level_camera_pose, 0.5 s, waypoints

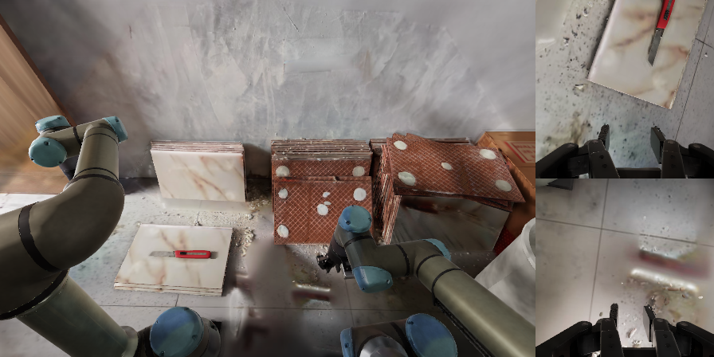R 200 846 346, -3 100 0, -99 -3 -12, 31. L -615 712 522, 8 96 -28, 26 -29 -92, 49. Camera 930, -2 74 67, 100 3 0
R550711336497600500401497488031 L346678380508596472526471408049

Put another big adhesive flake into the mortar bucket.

R536728337500600500400500491032
